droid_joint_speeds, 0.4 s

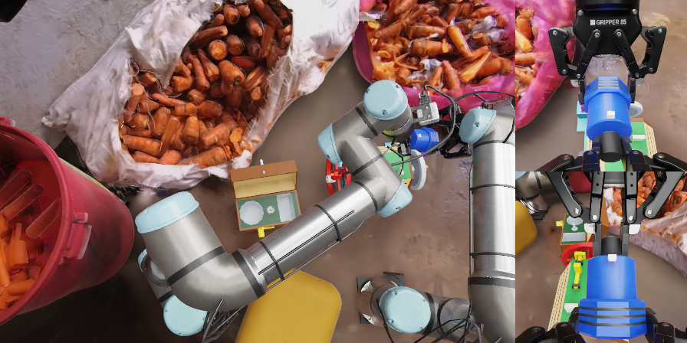R joints -103 -93 -95 -97 128 -292, 449 -364 316, -5 64 -76, 100 8 0, 66. L joints 31 -71 76 -121 -103 -155, 444 -288 349, 3 -48 -88, -100 -7 0, 25. Camera 136 112 1256, 24 -1 -97, -2 -100 1

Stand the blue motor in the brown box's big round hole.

[0.00, 0.00, 0.00, 0.00, 0.00, 0.00, 0.64, 0.00, 0.00, 0.00, 0.00, 0.00, 0.00, 1.00]
